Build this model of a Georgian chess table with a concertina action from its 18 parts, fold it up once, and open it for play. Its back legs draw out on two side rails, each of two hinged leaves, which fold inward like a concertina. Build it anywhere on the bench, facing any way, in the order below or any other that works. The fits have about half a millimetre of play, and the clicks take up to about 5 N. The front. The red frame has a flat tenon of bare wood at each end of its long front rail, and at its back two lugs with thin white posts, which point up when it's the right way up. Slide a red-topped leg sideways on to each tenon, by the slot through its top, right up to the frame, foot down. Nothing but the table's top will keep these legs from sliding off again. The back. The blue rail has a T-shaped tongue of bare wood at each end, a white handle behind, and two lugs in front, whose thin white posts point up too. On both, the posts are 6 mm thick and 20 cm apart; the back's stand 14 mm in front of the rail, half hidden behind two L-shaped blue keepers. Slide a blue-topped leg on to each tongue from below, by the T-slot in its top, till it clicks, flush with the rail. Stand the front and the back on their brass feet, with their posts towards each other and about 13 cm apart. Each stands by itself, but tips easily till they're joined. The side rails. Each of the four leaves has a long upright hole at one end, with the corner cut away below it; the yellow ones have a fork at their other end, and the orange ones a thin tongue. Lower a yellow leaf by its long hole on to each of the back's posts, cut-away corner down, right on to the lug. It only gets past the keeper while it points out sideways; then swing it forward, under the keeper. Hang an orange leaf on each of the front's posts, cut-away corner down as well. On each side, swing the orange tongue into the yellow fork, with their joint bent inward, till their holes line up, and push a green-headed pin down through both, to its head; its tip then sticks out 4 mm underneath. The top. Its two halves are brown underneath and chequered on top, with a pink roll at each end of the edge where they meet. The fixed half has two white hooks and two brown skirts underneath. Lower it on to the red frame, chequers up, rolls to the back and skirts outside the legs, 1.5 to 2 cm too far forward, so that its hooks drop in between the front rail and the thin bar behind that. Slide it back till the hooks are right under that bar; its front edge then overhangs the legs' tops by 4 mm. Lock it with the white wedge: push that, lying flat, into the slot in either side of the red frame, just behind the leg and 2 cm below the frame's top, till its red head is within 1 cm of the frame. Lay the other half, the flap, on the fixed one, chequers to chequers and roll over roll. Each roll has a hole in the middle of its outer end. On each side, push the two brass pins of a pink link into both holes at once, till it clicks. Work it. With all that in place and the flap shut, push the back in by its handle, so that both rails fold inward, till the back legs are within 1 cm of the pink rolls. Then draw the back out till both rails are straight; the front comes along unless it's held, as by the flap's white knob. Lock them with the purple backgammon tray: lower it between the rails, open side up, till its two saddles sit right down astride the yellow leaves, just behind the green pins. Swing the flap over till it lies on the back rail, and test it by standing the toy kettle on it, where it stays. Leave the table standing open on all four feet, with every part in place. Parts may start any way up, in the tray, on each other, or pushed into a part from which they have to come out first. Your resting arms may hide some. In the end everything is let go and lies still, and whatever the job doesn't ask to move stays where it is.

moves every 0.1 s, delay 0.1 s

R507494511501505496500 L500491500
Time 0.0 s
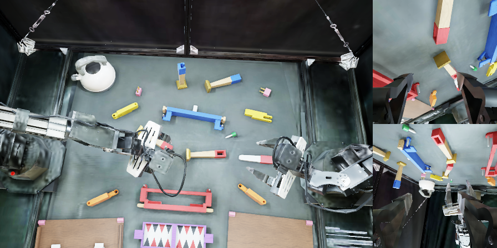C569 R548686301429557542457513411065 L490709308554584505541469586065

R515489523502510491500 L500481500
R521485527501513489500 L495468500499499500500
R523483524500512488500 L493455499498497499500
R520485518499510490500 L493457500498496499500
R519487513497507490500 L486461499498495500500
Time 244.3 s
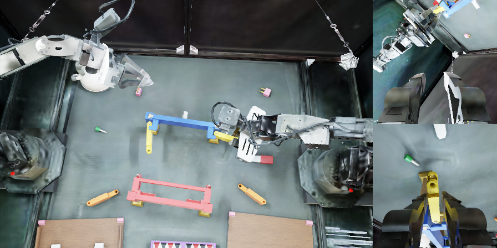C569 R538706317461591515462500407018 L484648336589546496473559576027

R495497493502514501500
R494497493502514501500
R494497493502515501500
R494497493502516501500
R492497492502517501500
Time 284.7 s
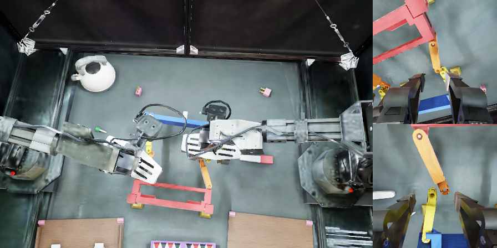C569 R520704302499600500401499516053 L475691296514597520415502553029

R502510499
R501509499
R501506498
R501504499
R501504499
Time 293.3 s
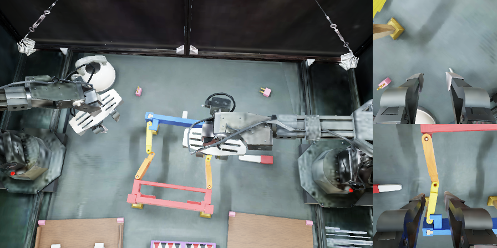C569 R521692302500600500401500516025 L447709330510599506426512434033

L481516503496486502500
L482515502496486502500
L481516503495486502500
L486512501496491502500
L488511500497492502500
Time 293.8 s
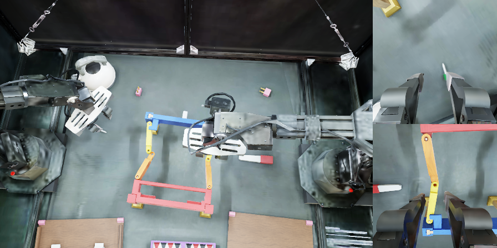C569 R521692302500600500401500516025 L441713332509599503440508420033

L488511499497492502500
L487512499497492502500
L487512499497492502500
L487512499497492503500
L488511499497492502500
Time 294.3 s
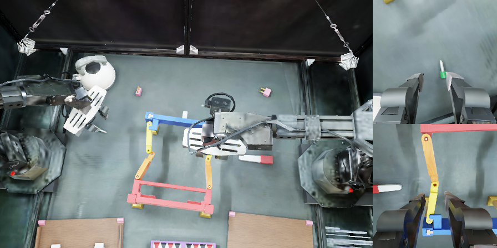C569 R520692302500600500401500516025 L438715333509600503449507414033

L489510498497494502500
L491508498497496502500
L493506497498498502500
L494506497498499502500
L494507497498499503500
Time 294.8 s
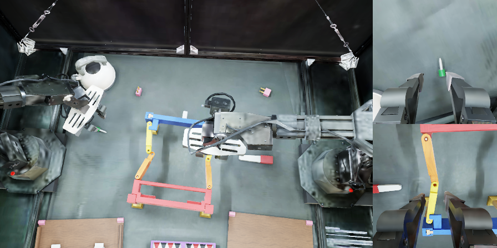C569 R520692302500600500401500516025 L437717334509600502454506412033

L494506497498499502500
L495505497
L496504498
L498502499
hold
hold
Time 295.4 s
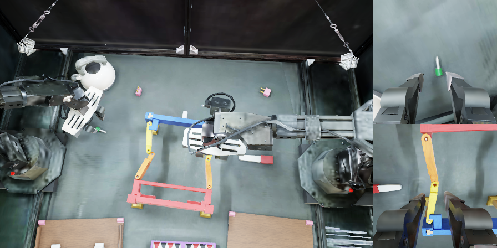C569 R520692302500600500401500516025 L435718333507600500455504411033

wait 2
L494504501499494501500
L488508502498488501500
L489514502498488500500
L493517501498491500500
L496516500499494500500
L497511500499496500500
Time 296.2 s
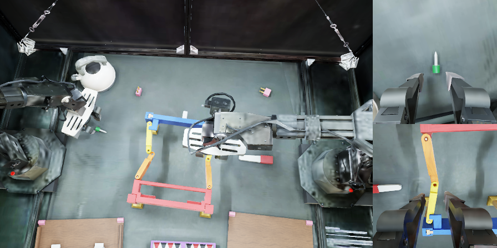C569 R520692302500600500401500516025 L431723334506600499466501406033

L499509500
L500509500
L500507500
L501506500
L500507499
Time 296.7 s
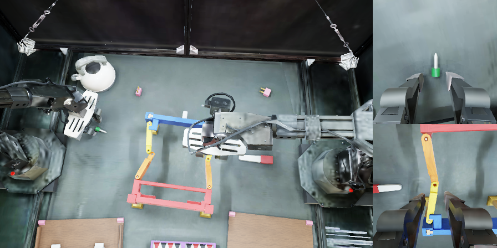C569 R520692302500600500401500516025 L431727334507600498469500405033

L500508499
L500508499
L500505499
L500502499
hold
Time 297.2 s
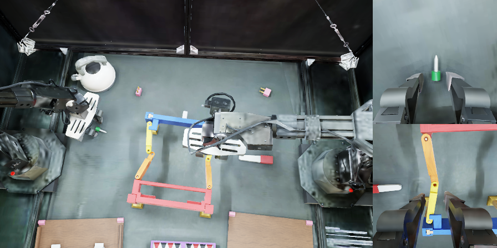C569 R520692302500600500401500516025 L431730334507600498469500405033

hold
L500501499500501500466
L500501499500501500466
L500500500500500500479
L500500500500500500489
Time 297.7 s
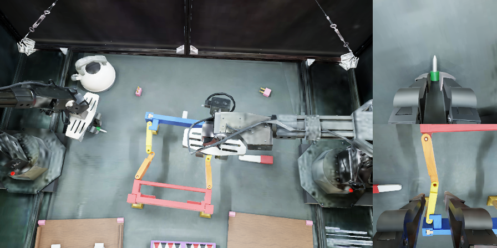C569 R520692302500600500401500516025 L431730334507600498469500405012

L500500500500500500489
L500500500500500500489
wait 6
R515500498501497502485 L500493500
R530500496502495503485 L500487500
R527500496502495502491 L501487500
R530505495502494502500 L503484503
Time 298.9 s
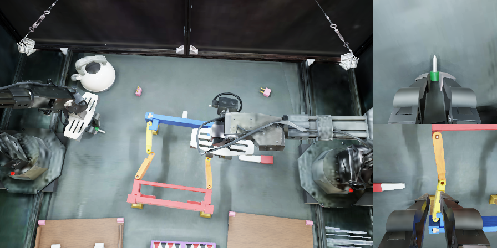C569 R526691302497600501401497514012 L430728333506600497468499405012

R536509494502492502500 L505481503
R542510494503492503500 L505477504
R530508495502494502500 L505483503
R530511496503493502500 L510484507505503496490
R535516496503492501500 L514485510508505493490
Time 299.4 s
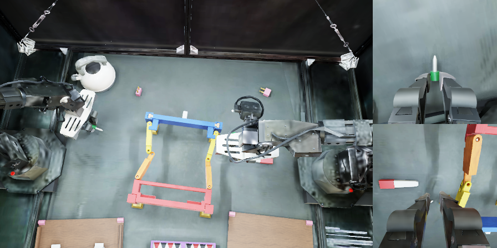C569 R539693301491600504401491505011 L430723333506600498468499405012

R541517496503491502500 L518482512510507491490
R530515497502494501500 L515486510507506493490
R529517497502494501500 L515485510508507493490
R533522497503492501500 L517482511509507492490
R539525497503490501500 L520479512511508491490
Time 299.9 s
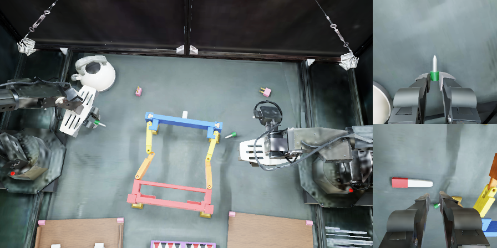C569 R552697300486599507401486496011 L434718336514599506461512408012

R528519498502493500500 L516484509508506493490
R514523495501489503500 L519479509510509491490
R504529492501484506500 L523472512514511488490
R491530488501481509500 L527466513517513487490
R481528486500481510500 L527464512517513487490
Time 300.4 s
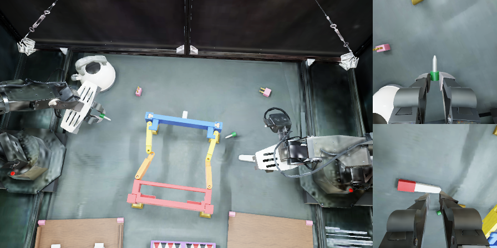C569 R559705298476597507405478479011 L440711339528594518453530417012

R475526487500482511500 L529465512518514488490
R474525488501483511500 L531466513518514489490
R475524490503484512500 L535470513519516491490
R475522491504484512500 L537472514519516493490
R477521494506484513500 L540475512519517494490
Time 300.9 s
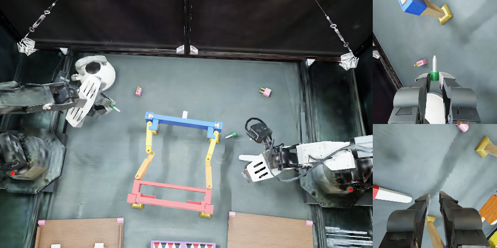C569 R546712294455589501420461454011 L451700343546583532444555438012

R478519495507485513500 L542477509518518494490
R481517496508486513500 L544477504517519494490
R483516497509487513500 L545478500516520494490
R485514498510487514500 L545479494515521494490
R487512498511487514500 L545479491514521494490
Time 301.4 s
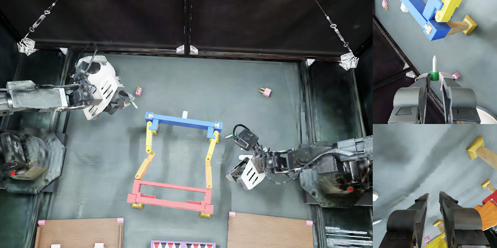C569 R535717293436577500443452433011 L466695344560572535435570468012

R489509499512489514500 L544479489514520493490
R491508500512490514500 L544479487514519493490
R494507502513491513500 L544479484514520492490
R496505505514492513500 L544478483515520492490
R499503506516493512500 L542478482515520492490
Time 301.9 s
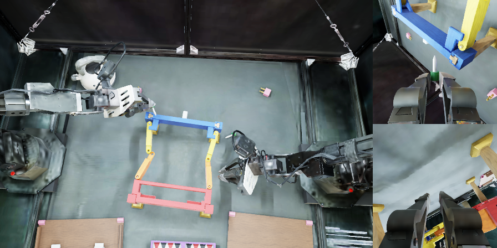C569 R529718294420560502466457416011 L482691338574561528436577502012

R501502507517494512500 L542477480515519491490
R502500508517495511500 L541478478515519491490
R504498510517496511500 L540477476516519490490
R505497511518497510500 L539477475516518489490
R506496511519498510500 L538476474515517489490
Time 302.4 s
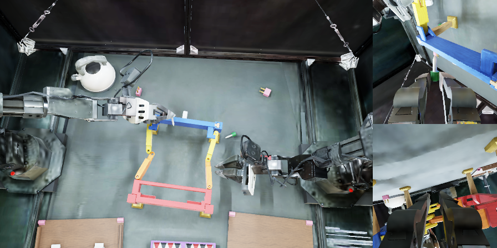C569 R526715298409542508480476405011 L497687329585549517448578535012

R504496512519499509500 L537475472514517488490
R501496511519499508500 L536476470514517488490
R495501508513499504500 L531479467513518489490
R492506505506499501500 L526480468511516490490
R489506504 L521481472508513491490
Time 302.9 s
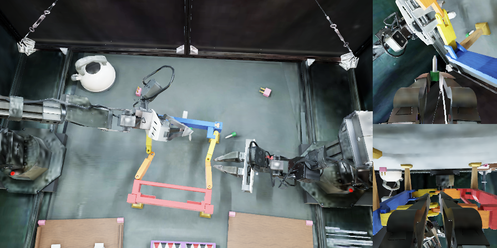C569 R524712302405527514485498401011 L509684316593537502469574560013

R493505504 L515482482505509493490
R496505503 L512483485505508493490
R498506502 L511484486504507494490
R498505502 L511484485503507494490
R499504502 L510483486503506494490
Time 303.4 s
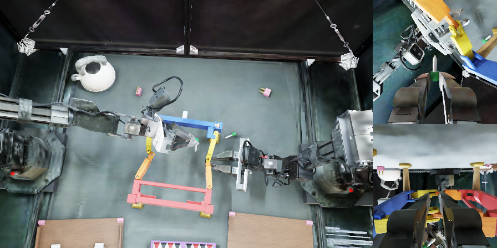C569 R521713303405526514485498401011 L513683309594533492481571568013

R499505502 L509484488502505494490
R499505502 L509484489502505494490
R499505503 L509485489503505495490
R500505502 L509483488503505495490
R501504502 L507484491502503495490
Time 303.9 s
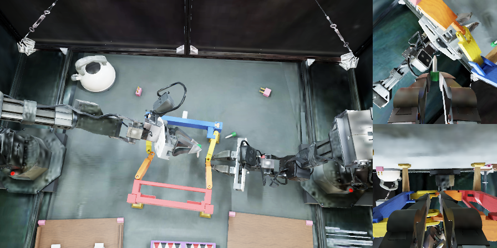C569 R519713303405526514485498401011 L514683305594531487487569571013

R502504502 L506484494501502495490
R502504502 L506484497501501495490
R502504502 L505484498501501496490
R503504501 L505485498500501496490
R503503502 L505485498500501496490
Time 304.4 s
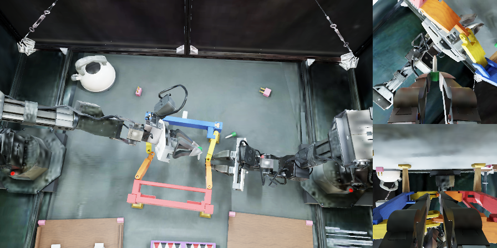C569 R519714303405527514485499401011 L515683303594530486489569572013

R502502501 L504487498500501497490
R502501501 L502490499
R502501500 L501492499
L500495500
L500497500
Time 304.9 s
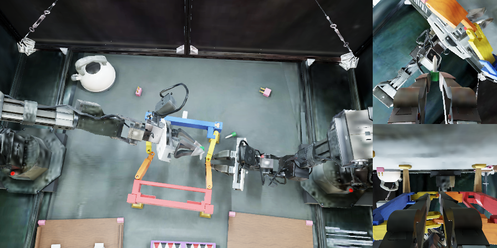C569 R519714303405527514485499401011 L516680303595528485491569572013

L500498500
hold
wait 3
R500499500 L502504500507502498490
R500497500 L505508499514504497490
R500495500 L506512499519505497490
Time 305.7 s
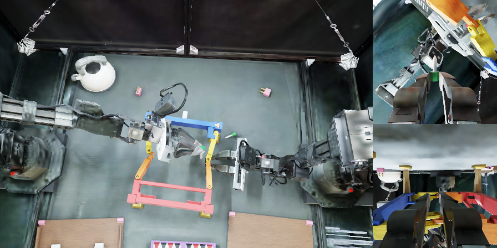C569 R519714303405527514485499401011 L516679303595526485494565576013

R501495500 L507516498520506498490
R501497500 L507516498520506498490
L507517499521506497490
L507517499521506497490
L507517499520505497490
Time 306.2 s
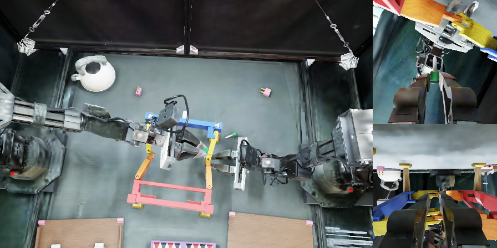C569 R519713303405527514485499401011 L519683302595525484506537593013

L507517499520505497490
L507516500520505497490
L505516500518504498490
L504516500514503499490
L503513500509502499490
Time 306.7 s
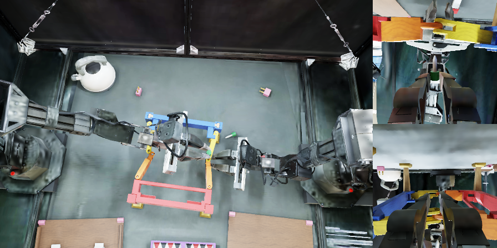C569 R519713303405527514485499401011 L521688302596524484515506599013

L502513500504501500490
L501512500
L500513500
L500513500
L499512500
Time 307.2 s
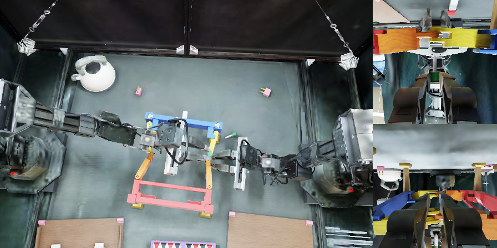C569 R519713303405527514485499401011 L522691302596523484516500599012

L499509500
L498508501
L498508500
L498509500
L499507500
L498507500
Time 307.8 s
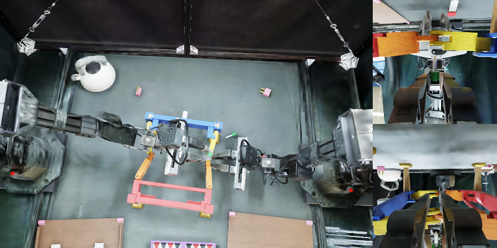C569 R520713303405527514485499401011 L522692302596523484516500599012

L498505500
L498504501
L498504500
hold
hold
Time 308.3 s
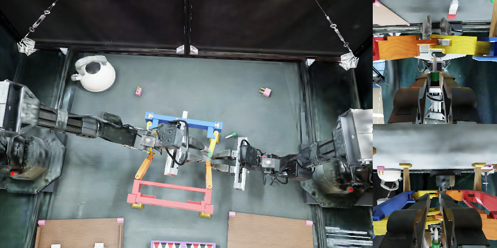C569 R520713303405527514485499401011 L522693302596524484516500599012

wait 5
L500502500
L500503500
L500505500
L501505500
L500505499
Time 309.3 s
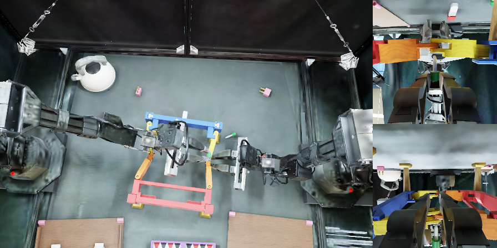C569 R520713303405527514485499401011 L522695302596524484516500599012

L500506499
L500505499
L500505499
L500503499
L499503499
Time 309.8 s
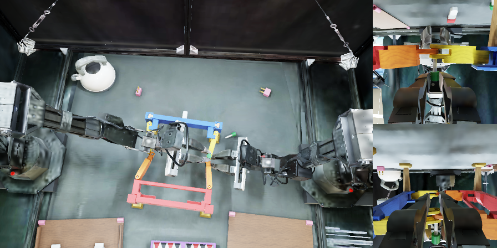C569 R520713303405527514485499401011 L522697302596524484516500599012

hold
hold
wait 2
R500498500 L500502500
R499496500 L500503500
R499495499 L500504500
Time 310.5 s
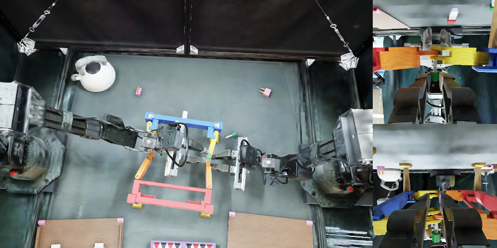C569 R519712303405527514485499401011 L522697302596524484516500599012

R499494499 L500504500
R500496500 L500504500
R500498499 L500504501
hold
hold
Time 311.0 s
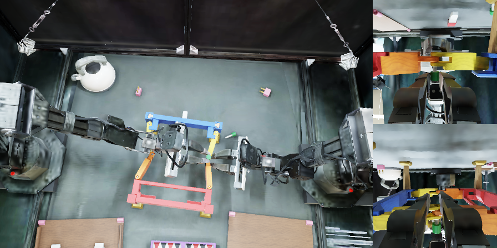C569 R519711303405527515484499401011 L522699302596524484516500599012

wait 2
R500499500 L500501501
R499498500 L500504500
R499498499 L500504499
R500498499 L499506500
R499496500500501501500 L499504501
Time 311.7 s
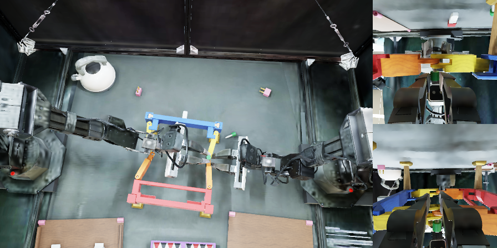C569 R520711303405528515484499401011 L522700302596523484516500599012

R498496499 L499504501
R498497499 L499504500
R498497499 L499504500
R498496499 L499504500
R498496499 L499504500
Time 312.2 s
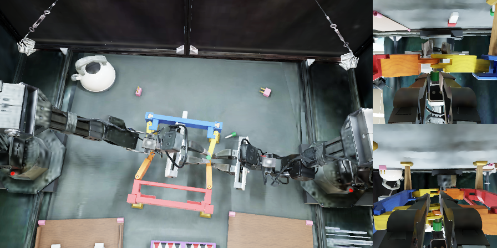C569 R520711304405528516483499401011 L522700302596523484516500599012

R498497500 L499503500
R498497499 L499503500
R498497500 L499503501
R498497500 L499503501
R498497499
R498497500
R499498500 L500502500
R499498500
R499498500
R499498500
R499498500
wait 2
R499498500
R499498500
R499498500
L500500501
L500499501
L500500500500500500514
L500500500500500500507
hold
L500501503
L500501502
L500500502
L500501502
L500495502
L500490502
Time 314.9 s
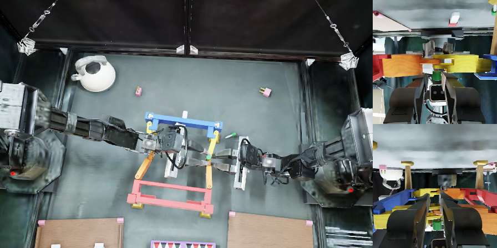C569 R520710304405528516483499401011 L522700301596523483517500599019

L500484502
L501481502
R501503501 L501482502
R502505501 L502484501
R503505501 L503485501500500496500
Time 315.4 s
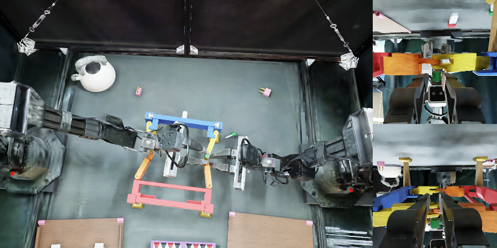C569 R519709303405526515484499401011 L521699302595527484516500599019

R503506501 L503485500499500496500
R503506501 L503485500499500496500
R503506500 L503485500499500496500
R502505500 L503485501500500496500
R502504500 L503488501
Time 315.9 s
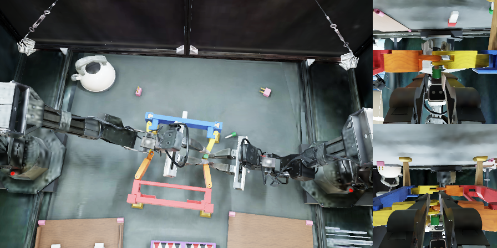C569 R519709303405526515484499401011 L521697302595526484516500599019

R502504500 L502493501
R502504500 L502496500
R502503500 L502496501
R502502500 L502497501
L501498500
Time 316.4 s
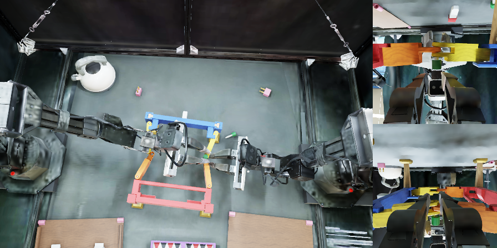C569 R519710303405527516483499401011 L521696302596524484517500599019

hold
hold
hold
L500500500500500500481
L500500500500500500481
L500500500500500500492
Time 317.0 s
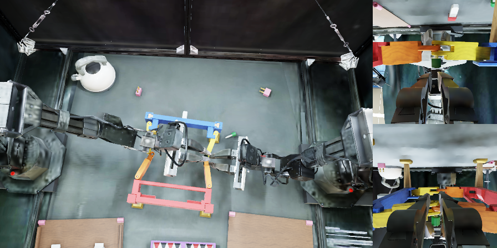C569 R519710303405527516483499401011 L522695302596524484516500599004

hold
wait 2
L500504501
L500507500
L500507500
L500511501
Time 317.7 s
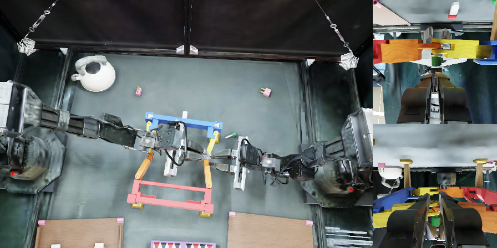C569 R519710303405527516483499401011 L522694302596522484517500599000

L499515500
L499515501
L499516500
L498517500
L498515501
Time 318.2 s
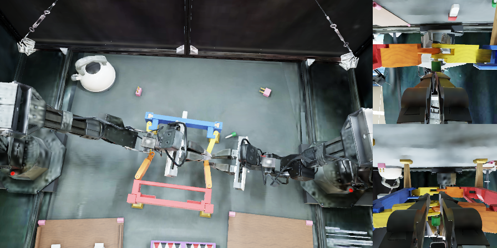C569 R519710303405527516483499401011 L522696302596522484516500599000

L498514500
L498511500
L498511500
L498511500
L498511501
L498510500
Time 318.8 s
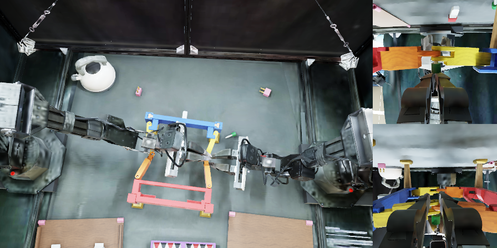C569 R519710303405527516483499401011 L522697302596521484516500599000

L498510500
L498509500
L498508500
L498507500
L498507500
L498508500
L498508500
L498508500
L498507500
L498507500
L498508500
L498508500
R499503500 L498504500
R499507500 L498500500
R499510500 L498497500
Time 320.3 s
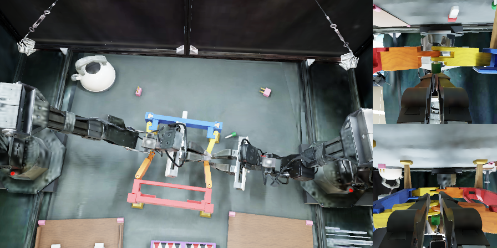C569 R519711303405527516483499401011 L522697302596521484516500599000

R499510500 L498493500
R504504499 L499484500
R510499498 L500474499
R520496496 L500470507497495503500
R526494494 L501467514494490506500
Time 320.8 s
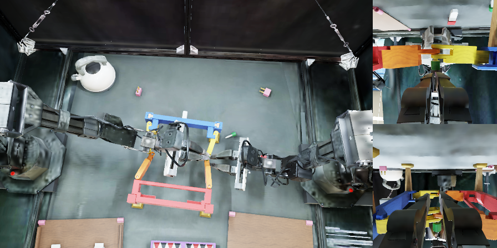C569 R521713304405527516483500401011 L521696302595527485515501599000

R529492493 L499472516491487509528
R530492494 L497475515489486510528
R521495496 L494479511488486510521
R511498497 L491480507488487511500
R505500498 L489480503487487510500
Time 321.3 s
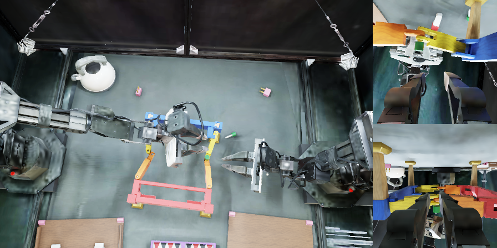C569 R531710302405526516483500401011 L519691311590543500493515599027

R503501498 L487479502487487510500
R503502498 L485479501487487509500
R503502498 L483478500487487509500
R502502498 L481477499488487509500
L479478498488486509500
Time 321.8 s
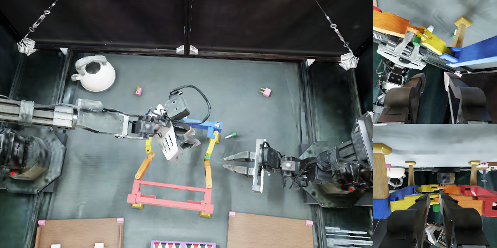C569 R532710302405526516483499401011 L511687314579561508467530590028

L477477495488487509500
L475477493488488509500
L473476489487488510500
L471477485486489511500
L470480482486490511500
